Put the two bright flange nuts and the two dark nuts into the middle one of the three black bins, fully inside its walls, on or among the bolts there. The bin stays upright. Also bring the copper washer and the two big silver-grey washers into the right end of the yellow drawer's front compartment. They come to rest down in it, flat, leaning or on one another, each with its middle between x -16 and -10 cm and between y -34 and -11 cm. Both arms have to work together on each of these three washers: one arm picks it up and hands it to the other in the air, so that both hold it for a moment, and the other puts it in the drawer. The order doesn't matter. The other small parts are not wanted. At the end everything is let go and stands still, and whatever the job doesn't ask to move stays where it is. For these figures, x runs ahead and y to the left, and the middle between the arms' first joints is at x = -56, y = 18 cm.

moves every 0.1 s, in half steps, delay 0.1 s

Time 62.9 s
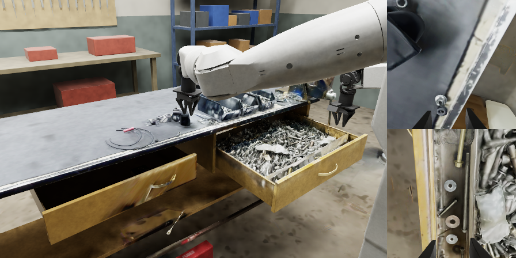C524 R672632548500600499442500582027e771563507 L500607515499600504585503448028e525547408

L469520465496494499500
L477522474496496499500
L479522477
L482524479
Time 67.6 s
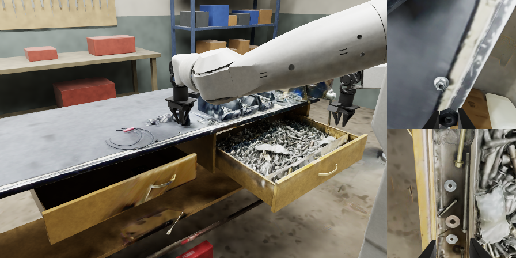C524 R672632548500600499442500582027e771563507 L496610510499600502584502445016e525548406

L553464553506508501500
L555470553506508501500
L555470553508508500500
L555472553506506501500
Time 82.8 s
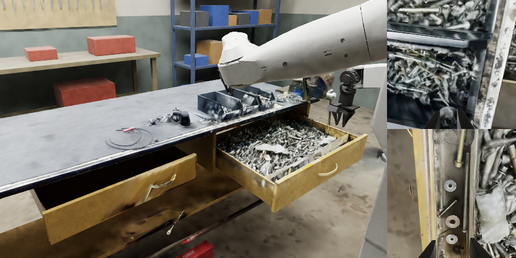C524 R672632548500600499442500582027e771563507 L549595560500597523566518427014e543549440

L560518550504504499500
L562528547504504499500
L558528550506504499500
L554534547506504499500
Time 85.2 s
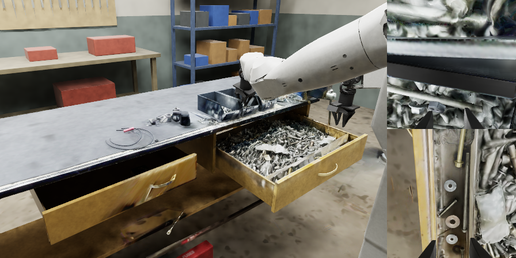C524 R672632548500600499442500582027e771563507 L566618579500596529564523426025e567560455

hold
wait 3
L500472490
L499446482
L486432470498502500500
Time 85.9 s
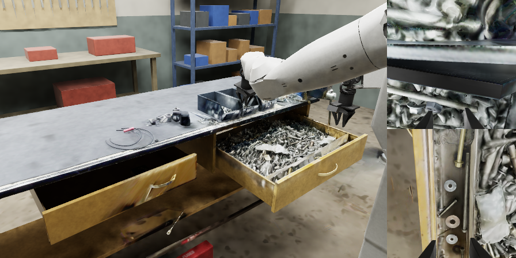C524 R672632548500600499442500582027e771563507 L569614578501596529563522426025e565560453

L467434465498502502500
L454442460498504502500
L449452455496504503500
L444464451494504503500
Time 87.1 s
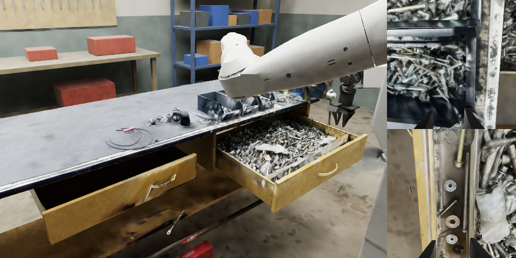C524 R672632548500600499442500582027e771563507 L543596551502598521554517418025e540553433

L438496451494504503500
L440498450494506503500
L439500448494506501500
L440502450496504501500
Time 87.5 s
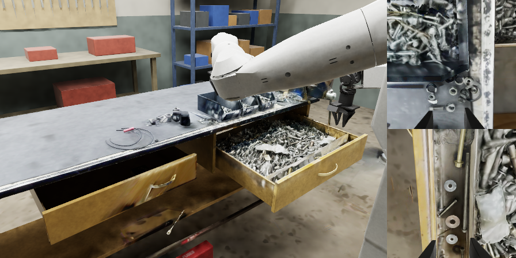C524 R672632548500600499442500582027e771563507 L532596542502598518551514415025e535552425

L438504451496504501500
L440504450494506501500e470478461
L439508448494506501500e473478462
L436506449494504503500
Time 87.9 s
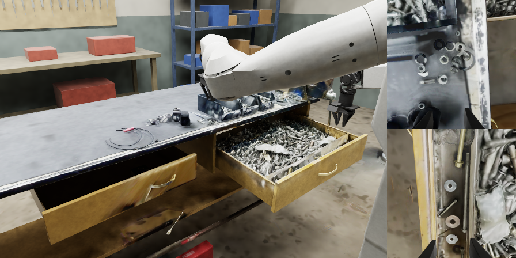C524 R672632548500600499442500582027e771563507 L522599532503599514546511412025e530550418

L432500454496504503500
L434504453494504503500
L439506455494504501500
L438508453494504501500
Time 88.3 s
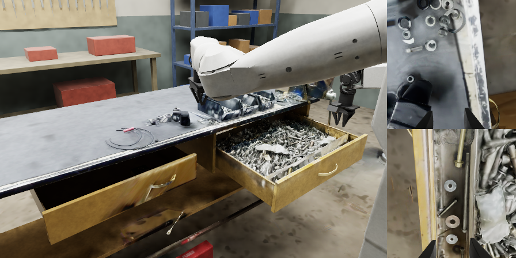C524 R672632548500600499442500582027e771563507 L511599525502599512543510410025e527548412

L438510451494504501500
L438514451494504501500
L440516450494504501500e484482470
L442518450494506501500e485482472
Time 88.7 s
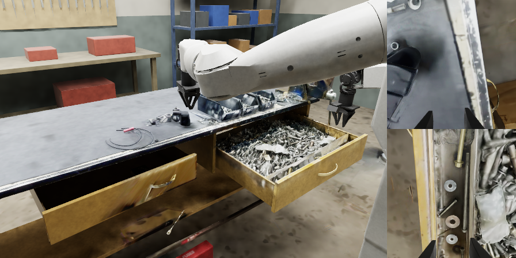C524 R672632548500600499442500582027e771563507 L500602516502600508539507408025e525546407

L436512453494506503500
L433506458496504503500
L437510457496504503500
L439516456496504503500
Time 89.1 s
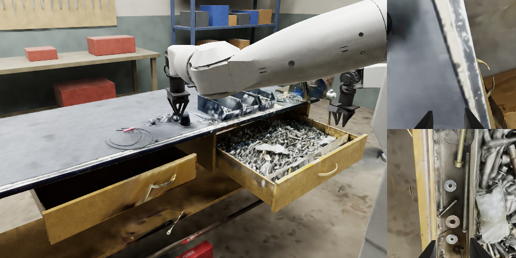C524 R672632548500600499442500582027e771563507 L489605507502600505535504406025e523544403

L439522455494504503500
L439524455494504503500
L445526457494504501500
L464516472
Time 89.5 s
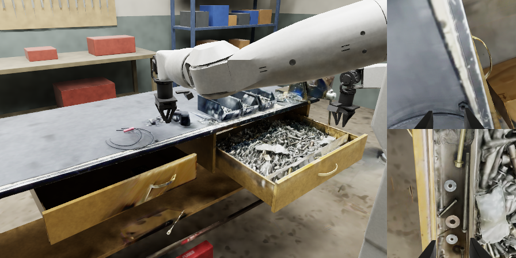C524 R672632548500600499442500582027e771563507 L478609499501600502531502405025e522544401

L472520479
L474524480498502502500
L478526480
L480524481
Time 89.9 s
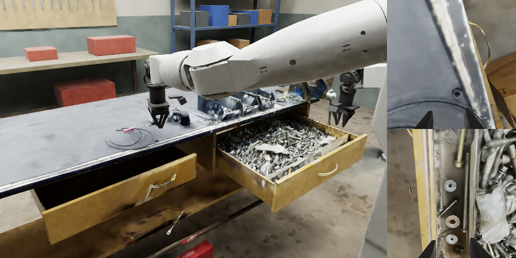C524 R672632548500600499442500582027e771563507 L473613496501600501531501405025e522545400

L488514488
L495512493
L497514496
L500518498
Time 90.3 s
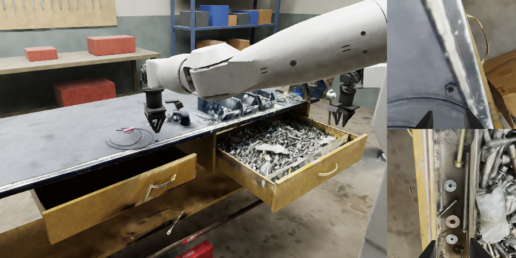C524 R672632548500600499442500582027e771563507 L471616494501600501532501405025e523545400

L500518498
L500518500
L500518500
L500512498
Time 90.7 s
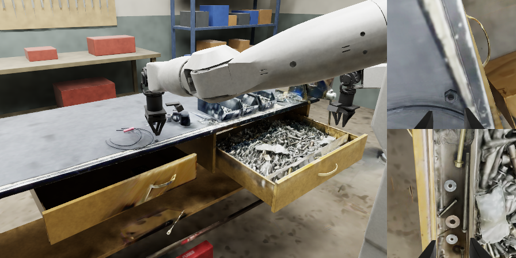C524 R672632548500600499442500582027e771563507 L471619494501600501531501405025e523546400

L502506498
hold
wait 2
L497510496498502500500
L497520496
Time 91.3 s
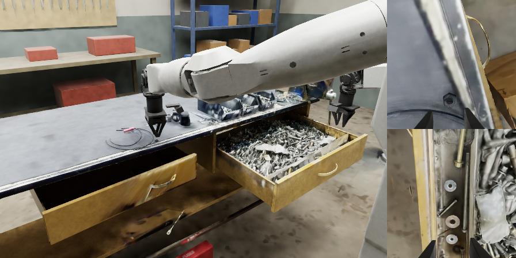C524 R672632548500600499442500582027e771563507 L471620494501600501531501405025e524547401

L500526498498502502500
L502528500
L504524499
L502518502
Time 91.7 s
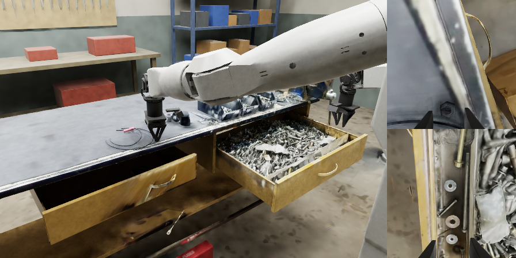C524 R672632548500600499442500582027e771563507 L471624494500600500530500405025e524548401

L500510500500502500495
L500504500500502500495
L500502500498500500490
L502502500498500500490
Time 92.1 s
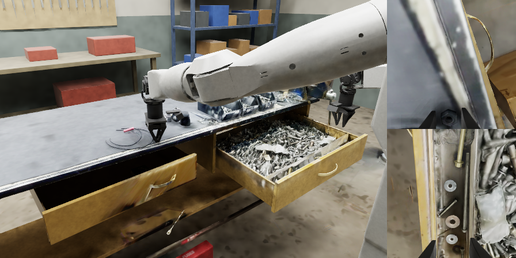C524 R672632548500600499442500582027e771563507 L471625494500600501530501404017e525549402

L502502500498500500492
L502502498498500500494
L502502498498500500495
L502502498498500500495
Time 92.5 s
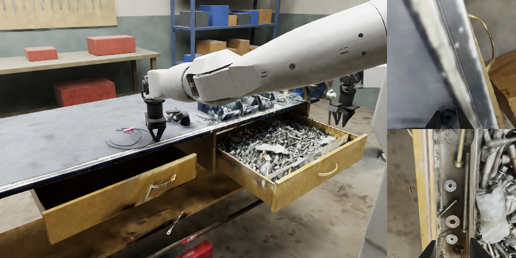C524 R672632548500600499442500582027e771563507 L471625494499600501529501404013e524548402

L502470498500500500505
L502438498
L496446503
L485464507
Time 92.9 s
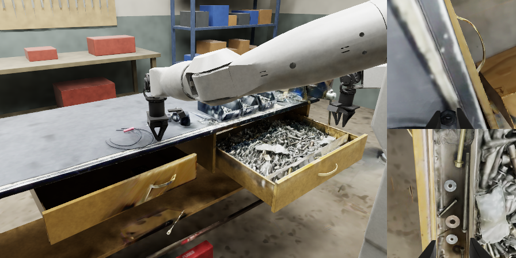C524 R672632548500600499442500582027e771563507 L473620493500600498528498404013e524547401

L491484506
L496496503
L498498502
L498498502
L498498502
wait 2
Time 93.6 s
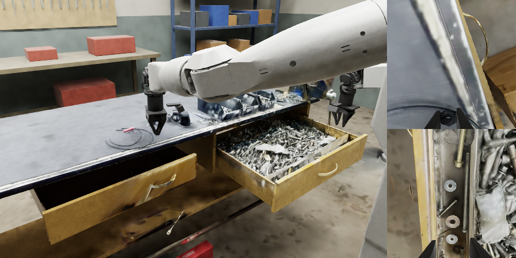C524 R672632548500600499442500582027e771563507 L472618494499600500529500404013e523546400

hold
L514478512
L529458525502498500500
L543452537504496499500
L547452546506496499500
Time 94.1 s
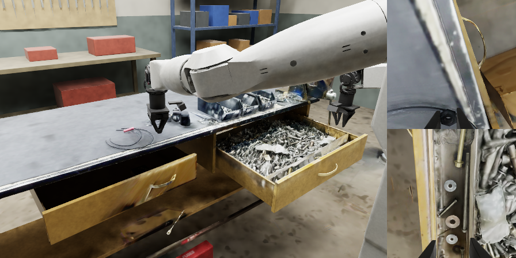C524 R672632548500600499442500582027e771563507 L475614496499600500532500405013e523545400

L552460547506496499500
L556468547504496499500
L558472548504496499500
L561472552506496499500
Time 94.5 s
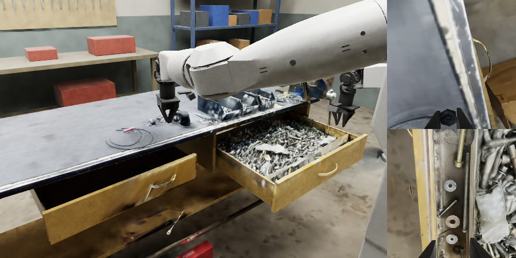C524 R672632548500600499442500582027e771563507 L485608504500600503536503407013e523545401

L559472552506496497500
L558474548506496497500
L558474550506496499500
L560476550504496499500
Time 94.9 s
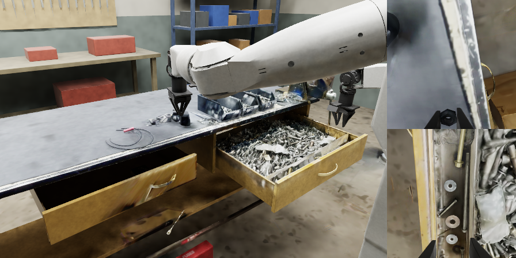C524 R672632548500600499442500582027e771563507 L494604512501600507540506409013e524545405

L561478552504496499500
L563476553506498499500
L561478554506498499500e506492529
L558480550506496499500e506492531
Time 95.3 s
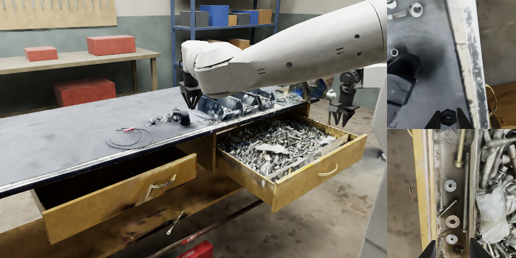C524 R672632548500600499442500582027e771563507 L507601522502599510544508410013e526546410

L557478552506496501500
L559478554506496501500
L561482556506496499500
L563484555506496499500
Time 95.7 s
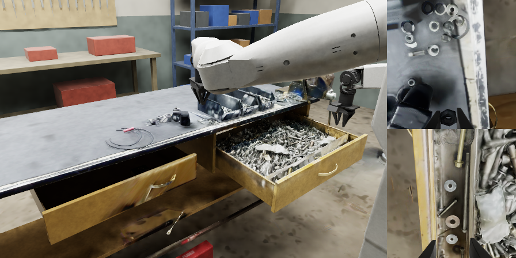C524 R672632548500600499442500582027e771563507 L518599531502599513548510413013e528546416

L561486554506496501500
L561486552506496501500
L561488552506496499500
L561488554506496499500
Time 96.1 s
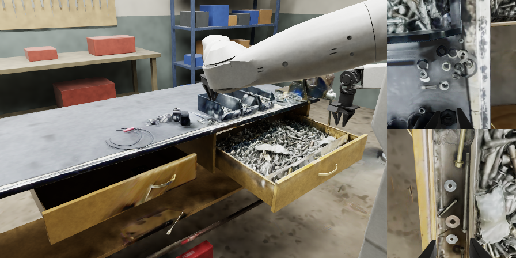C524 R672632548500600499442500582027e771563507 L528598538502599516551513415013e531547422

L561490554506496499500
L563492553506496501500
L561496554506496501500
L561498552506496499500
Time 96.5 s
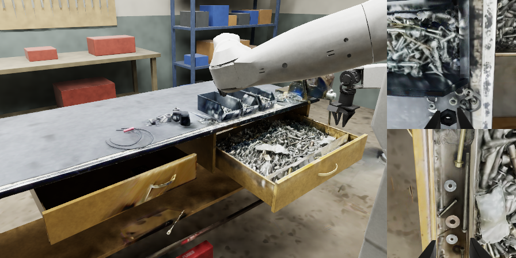C524 R672632548500600499442500582027e771563507 L541596549502598521555516418013e536548431

L561502552504496499500
L563506551504496499500
L561512552506496499500
L563514551506496499500
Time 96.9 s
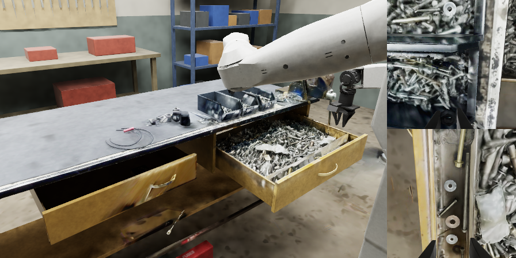C524 R672632548500600499442500582027e771563507 L551597559501597525558519421013e543550438

L560522548504494499500
L560524548504494499500
L557530546504496497500
L555538545504496497500e560534536
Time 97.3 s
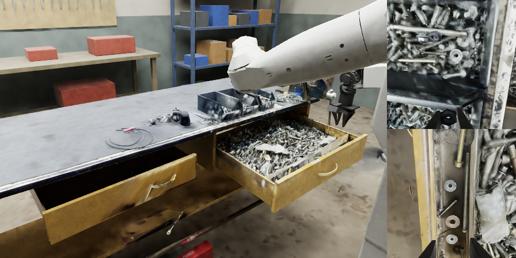C524 R672632548500600499442500582027e771563507 L561601568501596528561521424013e551554445

L536526528e543528523
L532536518
L524540518500500500500
L520536521502498500500
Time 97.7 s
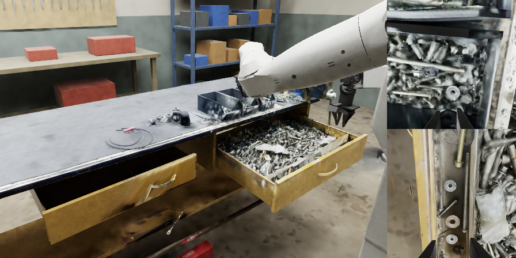C524 R672632548500600499442500582027e771563507 L566607573500596529563522426013e558558450

L519522513
L514518508
L505518507
L508518509
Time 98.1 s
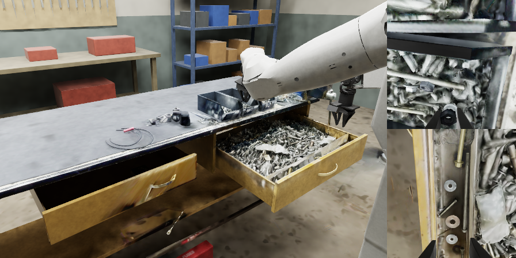C524 R672632548500600499442500582027e771563507 L568612575500596529564522426013e562560451

L507518507
L507518505
L507514505
L507514505e519514505
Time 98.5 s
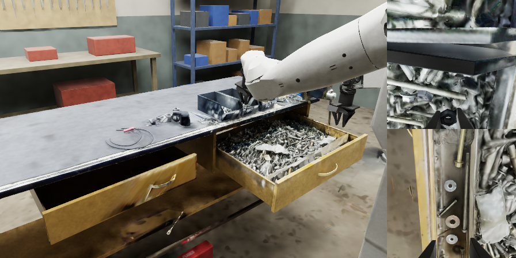C524 R672632548500600499442500582027e771563507 L568615576500596529564522426013e564561452

L507512505e519514505
L511512502500502500514
L510508500500502500509
L506502501500502500505
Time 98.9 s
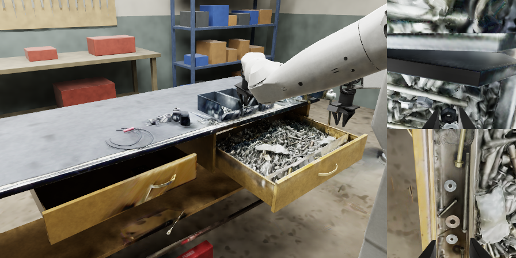C524 R672632548500600499442500582027e771563507 L568617576500595530564523427023e566563452

L504498501
L502498502
L503498504
L502498502
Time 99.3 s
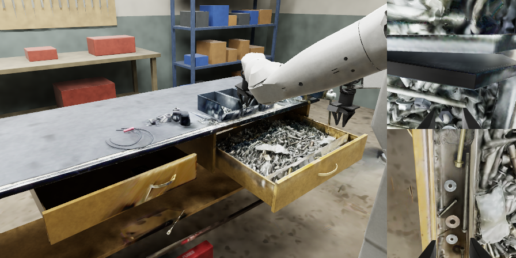C524 R672632548500600499442500582027e771563507 L569617576501595530564523426022e566563452

hold
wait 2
L504454497
L507410493
L503374495502500502523
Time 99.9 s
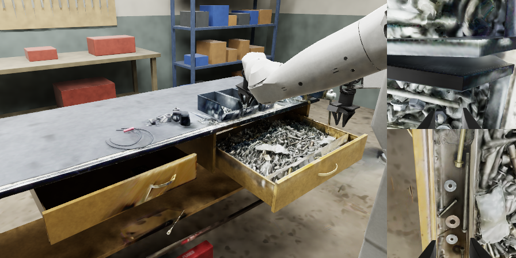C524 R672632548500600499442500582027e771563507 L571615575502596528564520426022e565561452

L490364500505498503523
L486418499503498504514
L490470500
L495506495
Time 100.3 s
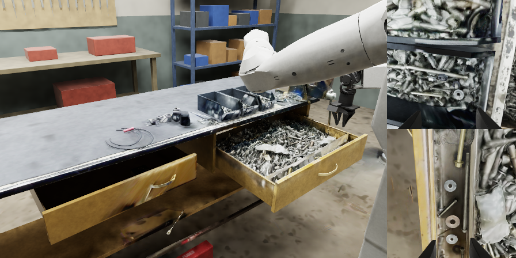C524 R672632548500600499442500582027e771563507 L571592576501595531563524426044e558554452

L499514494e506512497
L497508496e506510497
L498504498
hold
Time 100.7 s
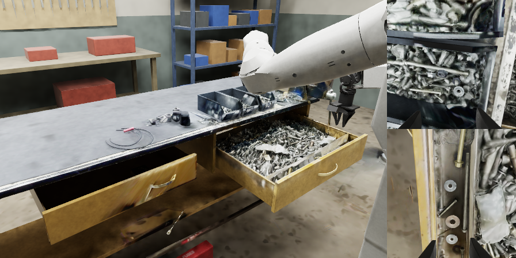C524 R672632548500600499442500582027e771563507 L570594575500595530564523426044e559555452

hold
hold
hold
hold
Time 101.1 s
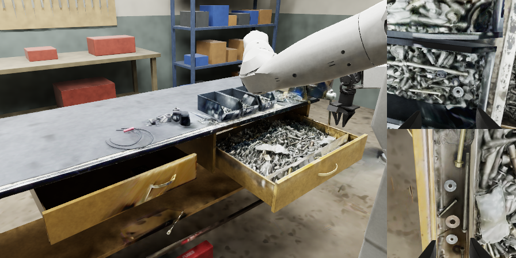C524 R672632548500600499442500582027e771563507 L570594575500595530564523426044e559555452

hold
hold
hold
hold
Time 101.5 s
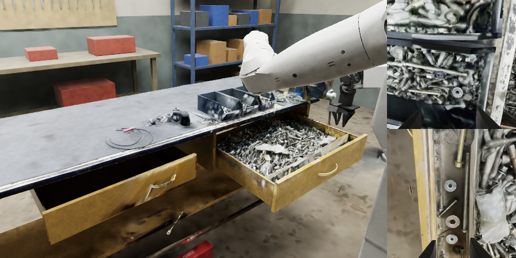C524 R672632548500600499442500582027e771563507 L570595575500596530564523426044e559555452

hold
hold
hold
hold
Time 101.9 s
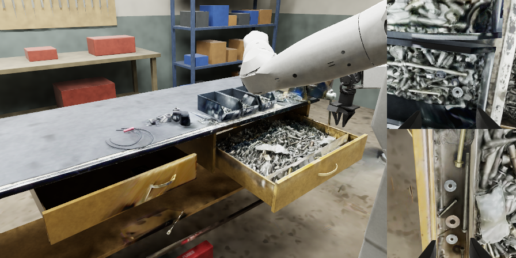C524 R672632548500600499442500582027e771563507 L570594575500596530564523426044e559555452

done
